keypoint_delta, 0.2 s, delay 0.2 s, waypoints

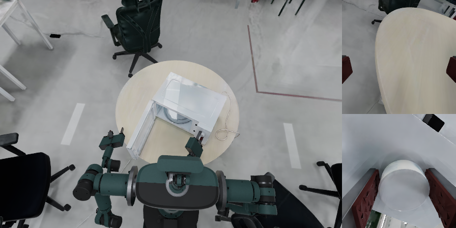R 224 1179 473, 46 0 89, -45 -86 24, 38. L -351 1254 527, 4 40 91, 95 -31 9, 86. Camera 1358, 2 88 47, 100 -2 0

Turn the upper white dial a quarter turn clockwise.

R501500500513524493487477506 L498501498500500500500500500
